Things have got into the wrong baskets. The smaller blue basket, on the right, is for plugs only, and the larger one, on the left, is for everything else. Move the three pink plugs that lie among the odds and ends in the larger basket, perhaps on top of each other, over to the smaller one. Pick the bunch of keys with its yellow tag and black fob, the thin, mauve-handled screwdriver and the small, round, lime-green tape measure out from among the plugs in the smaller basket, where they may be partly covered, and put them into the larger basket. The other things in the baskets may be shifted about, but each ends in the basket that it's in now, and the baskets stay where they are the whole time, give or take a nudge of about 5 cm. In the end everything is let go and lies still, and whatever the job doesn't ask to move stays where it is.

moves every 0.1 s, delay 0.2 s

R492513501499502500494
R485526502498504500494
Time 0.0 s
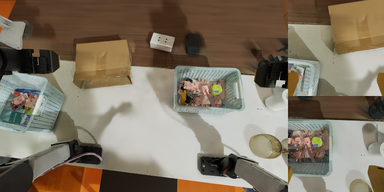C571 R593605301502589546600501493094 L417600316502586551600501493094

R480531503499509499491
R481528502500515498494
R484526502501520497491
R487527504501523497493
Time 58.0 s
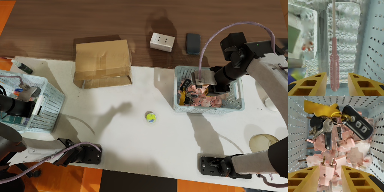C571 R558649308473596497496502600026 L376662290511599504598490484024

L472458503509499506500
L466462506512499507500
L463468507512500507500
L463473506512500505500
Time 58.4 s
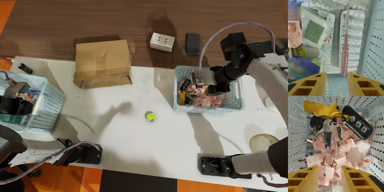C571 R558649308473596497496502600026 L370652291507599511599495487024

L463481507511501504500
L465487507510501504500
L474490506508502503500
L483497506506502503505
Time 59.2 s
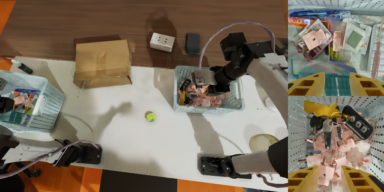C571 R558649308473596497496502600026 L356649295502597525599501488028

L500509499500501499500
L500509499
L500509500
L500508500
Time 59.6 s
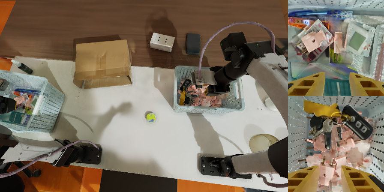C571 R558649308473596497496502600026 L355651295503597525599500488028

L500505499
L500502499
hold
hold
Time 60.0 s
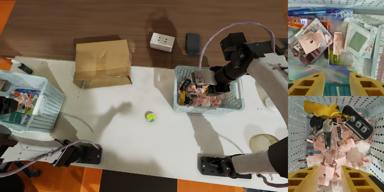C571 R558649308473596497496502600026 L356653295503597525599500488028

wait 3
R499502498 L499502500501501499500
R499505497 L499505502
R498508495 L500506503
R498510493 L500506502501501500500
R499512489497500500500 L501506502
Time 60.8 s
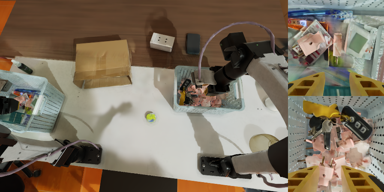C571 R558649309473596498495501600026 L355655295504596526599499487028

R499511488497501500500 L501506503501502500500
R499511489 L501506503501502499500
R498511489 L501506503
R498510489 L501507503502501499500
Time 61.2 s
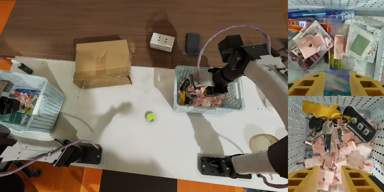C571 R557652308474596496495502600026 L355657296504596527599500487028

R498510488498501500500 L501506504
R499509488 L502506504502502499500
R499507489498502500500 L502505503
R499507490 L502506503501502500496
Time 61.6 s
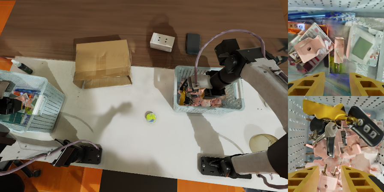C571 R556656307474596495494504600026 L355659297505596529599500486028

R499508492 L502507503
R499509491 L502508503501501500500
R499509491 L502508504
R498509491 L502508504501501499500
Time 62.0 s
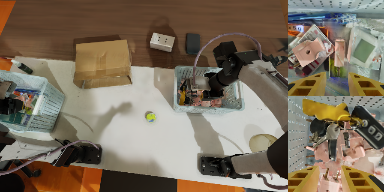C571 R556658306474596495495504600026 L355661297504595530599500485025

R498510491 L502508504
R498511491 L503508504501502499500
R499511490497501500500 L503508504
R500508491497501500500 L502506503501501499500
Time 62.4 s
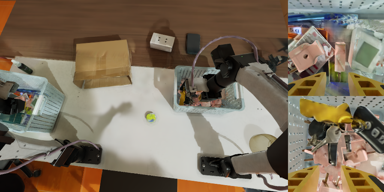C571 R555660306474596495495503600026 L355664298505595531599500485025

R500510492 L502506503
R499513492 L502506503
R499515491497501500500 L503508503
R499516490496502500500 L503509504
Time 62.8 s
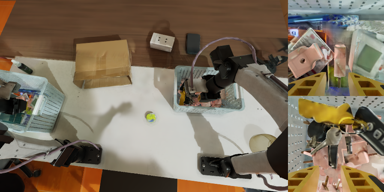C571 R555661306474596496495503600026 L355666299505595532599500484025

R499517489496502499500 L503509504
R500514490496502499500 L502506503
R500510493497501500500 L502505502
R500508497499501500500 L501504501
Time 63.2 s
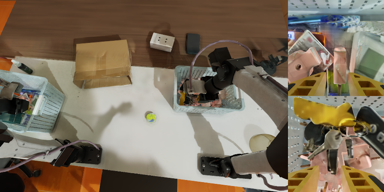C571 R554664305474596496495503600026 L356668300505595532599500483025

R499507499 L501505501
R499506500500501500500 L501506500
R499505500 L502506500
R499504499 L502504500
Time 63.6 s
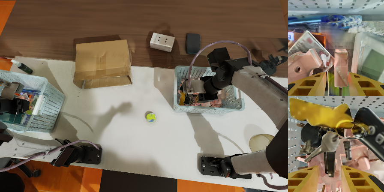C571 R553665307473596497495501600026 L355669300505595532599501483025

R500504497 L502503500
R500504497 L502502500
R500504498 L502502500
R500504498 L502502500
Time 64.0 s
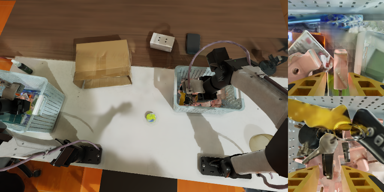C571 R553665307473596498495501600026 L355670300505595532599500483025

R501504497 L502502500
R501503497 L502501500
R501503496
R501503496
R501502497
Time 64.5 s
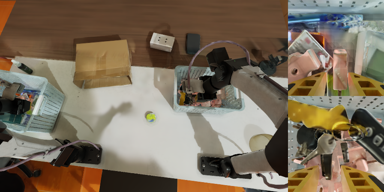C571 R553665307473596498496501600026 L356670300505595532599500484025

hold
hold
hold
R500500500500500500475 L500500500500500500475
R500500500500500500475 L500500500500500500475
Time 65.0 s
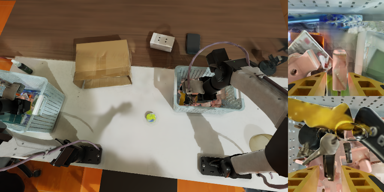C571 R553666306474596497496502600026 L356670300505595532599500484025

R500500499500500500488 L499500499500500500486
R500500499500500500488 L499500499500500500486
R500500499500500500488 L499500499500500500486
hold
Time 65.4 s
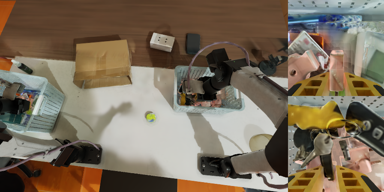C571 R553666306474596497496502600013 L356670300506595532599500484015

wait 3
R500487504502500501490
R501475507503500501490
R501463513506500501490
R500452520509500502490
R499444520510501503490
R499440516509502503490
R500439513509502503490
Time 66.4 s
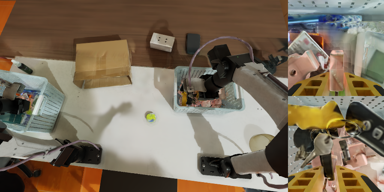C571 R554658307475597495496504600013 L356670300506595532599500484015

R500453512508502503490
R497453509507507503490
R495450503505511502490
R493446502506514503490
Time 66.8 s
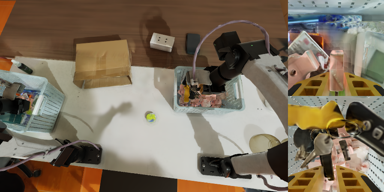C571 R553645307474597497497502600013 L356670300506595532599500484015

R487446500506518503490
R481450495505521502490
R474458491503524502490
R470465489503527502490
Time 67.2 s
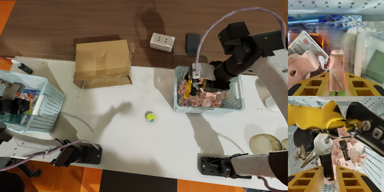C571 R551633306475597501512503599013 L356670300506595532599500484015

R467474487502528502490
R465479486502530501490
R465485486503530502490
R465490487504531502490
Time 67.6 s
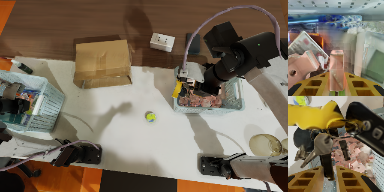C571 R539629299477597504533504594013 L356670300506595532599500483015

R467495486503532502490
R469498485502532501490
R469498487502533501490
R469498488502532501490
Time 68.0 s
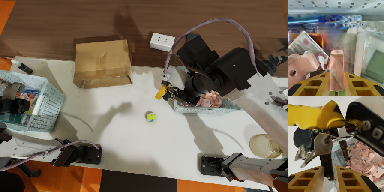C571 R525629293480597511555502584013 L356670300506595532599500483015

R468501490503532501490
R466503492503532501490
R471501496503529501490 L496487500501499502490
R475496500504525502490 L493475499502499503490
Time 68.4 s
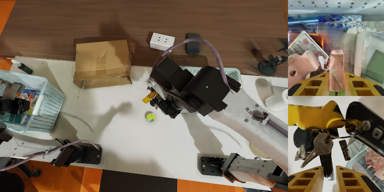C571 R514632286485598515574501567013 L356670300506595532599500483015

R478490504506522504490 L488463499503499505490
R478489504506519504490 L481454499505499508490
R476490502506519503490 L482446496505499509490
R474492500505519503490 L487440493505499509490
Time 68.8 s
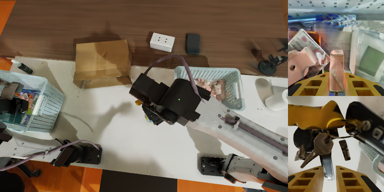C571 R507635282490598518586499551013 L355666299508595531599497484015

R474493498505519503490 L489437492505500509490
R481491502505515503490 L490449495505500509490
R479491502505516503490 L492451494505500508490
R476492501505518502490 L497449491503500506490
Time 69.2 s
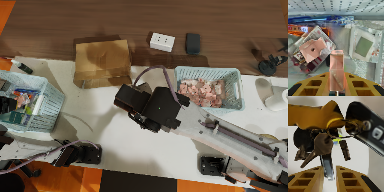C571 R500636279493598520592499538013 L353652297506595532599499484015

R472494499506518503490 L497445489503500506490
R471495497505519503490 L500442491504501507490
R471494497505521503490 L506443491504501507490
R472493499506520503490 L508447492503501507490
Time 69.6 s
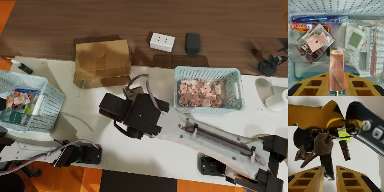C571 R493638276498598521597497525013 L355641293509595530599495484015

R467496497506522504490 L513451493503502507490
R464498495506524504490 L519454494503502506490
R461504495506527505490 L526457496503504507490
R462510495506528506490 L530459499504505508490
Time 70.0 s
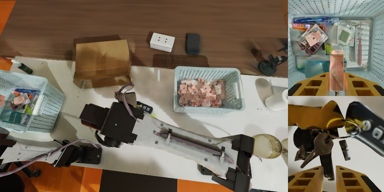C571 R483639272502598522600496506013 L360629291512595529598493482015

R468517497506528506490 L536464502505506509490
R472520499506528506490 L539469503505507510490
R483526502506524503490 L542477503505508508490
R491531504505520501490 L545486502503508505490
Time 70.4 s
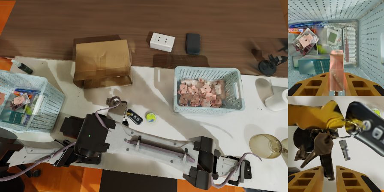C571 R472647268506597522598498481013 L369620292509595532597499475015

R497532505505517500490 L542491501502506503490
R501529505504513498490 L534493500501504502490
R501526505504509498490 L529493499501503502490
R500522506504505499490 L527495498501502502490
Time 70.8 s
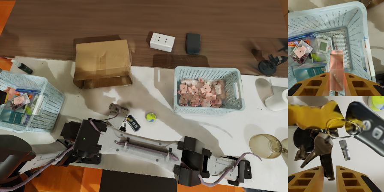C571 R470658267510597521593498464013 L382617294509594533594503465015

R500518506504503499490 L525496497501502502490
R501515506504502499490 L521495496501501503490
R500511506504502500490 L517495496501501503490
R500509506504501499490 L514496496
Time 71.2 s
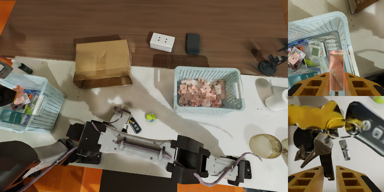C571 R470665267512597521592498460013 L389616295511594532592503460015

R499506506504501500490 L513497495500500503490
R498506506504501500490 L512497495
R500508506504501499490 L512497495500500503490
R500507506504501499490 L511497494
